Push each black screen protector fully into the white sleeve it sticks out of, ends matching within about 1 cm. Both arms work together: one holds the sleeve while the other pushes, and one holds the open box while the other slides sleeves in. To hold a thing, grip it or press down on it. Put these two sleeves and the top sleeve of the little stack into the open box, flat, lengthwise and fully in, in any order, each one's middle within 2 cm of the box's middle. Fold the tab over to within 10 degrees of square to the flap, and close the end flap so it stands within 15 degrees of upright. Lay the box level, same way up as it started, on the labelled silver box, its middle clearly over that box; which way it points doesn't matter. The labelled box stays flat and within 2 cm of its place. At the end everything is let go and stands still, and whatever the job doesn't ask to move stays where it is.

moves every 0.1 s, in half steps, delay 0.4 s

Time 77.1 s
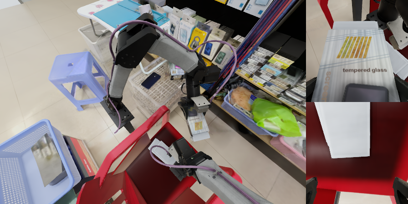C561 R538672250508600497572496569088 L548622295513569429402499481080

R494532494503494501500
R493524497504496502500
R493522497
R495522496
R497524492500496500500
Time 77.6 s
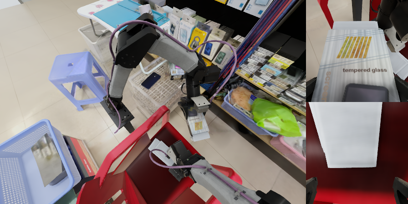C561 R537681250508600498570496572088 L548622295513569429402499481080

R497524492
R496518493
R495510496
R493504500
R493502500
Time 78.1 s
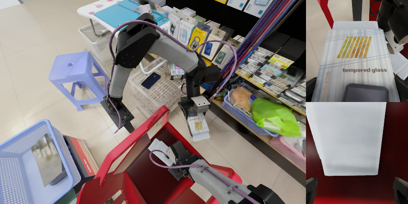C561 R537684250507600499569496572088 L548622295513569429402499481080

R493502500
R494502499
R496502498
hold
R501502497
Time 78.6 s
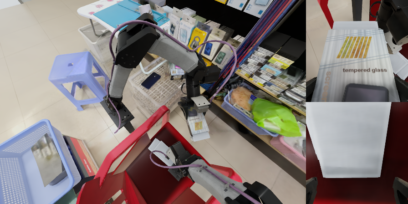C561 R537686249508600498569496573088 L548622295513569429402499481080

R501502494
R503502493
R503502493
R503502493
hold
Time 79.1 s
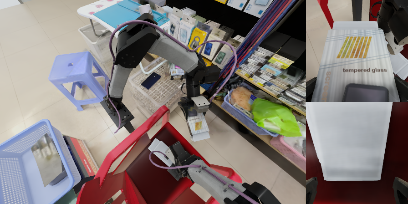C561 R536686250507600500568496573088 L548622295513569429402499481080

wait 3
R499508498
R499516498497502499500
R498520497
R497522499
R493516507500504500500
R490508514
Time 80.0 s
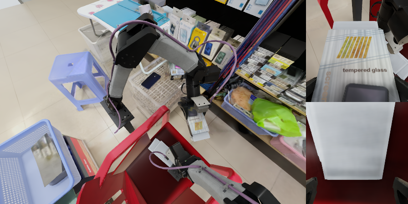C561 R536687249507600499568496573088 L548622295513569429402499481080

R489508516
R491508515501504502500
R492506514
R492502514
R495498510501504502495
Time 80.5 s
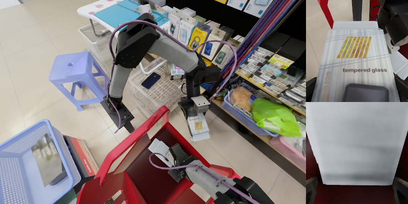C561 R537691247509600496567497574088 L548622295513569429402499481080

R495498510501504502495
R496500509501504502492
R496500509501504502492
R497498507501504502492
R498498504500502500492
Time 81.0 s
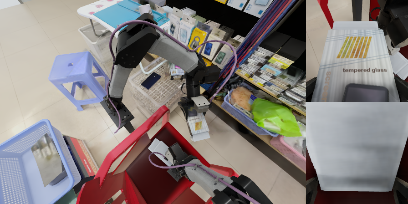C561 R537692248509600496567497574086 L548622295513569429402499481080

R499500503500502500492
R499500503500500500495
R502500499500500500495
R502500499500500500506
hold
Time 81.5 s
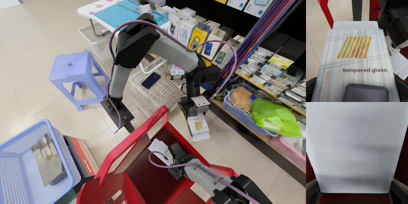C561 R536692249508600497568497573075 L548622295513569429402499481080

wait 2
R502472496 L500500500493500500500
R503442493 L500500500486500500500
R507416484500502500500 L500500500483500499500
R508394483501504502500 L499502498480500498500
R507386484504506502500 L498506497479500501500
R505416490504504502500 L496510493482502502500
R511422479501506502500 L494516494483502503500
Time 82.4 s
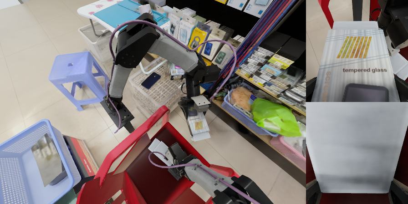C561 R537689246510599494568498573075 L548621296514567427402499480080

R514422470 L493520493483502503500
R517406463500506500500 L494522494482502504500
R508418479 L492524495484502505500
R507418481504506502500 L492524495487502506500
R512420474 L492522495490502504500
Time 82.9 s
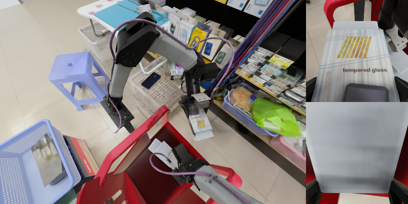C561 R539675244509600496570497571075 L549618296516561422402500480080

R518410461497506499500 L492522495492502505500
R513424471 L492522495492502505500
R513422471500506500500 L493520497494500506500
R515422464 L494512499
R520410457499506498500
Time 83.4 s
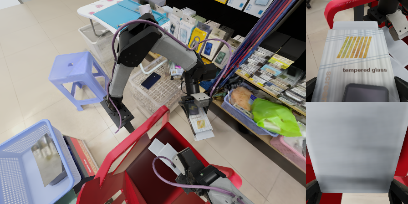C561 R541661239508600496573497569075 L549618296516557419402499480080

R514426465
R515426464500504500500
R517426459497504499500
R519414455497506499500
R514426465
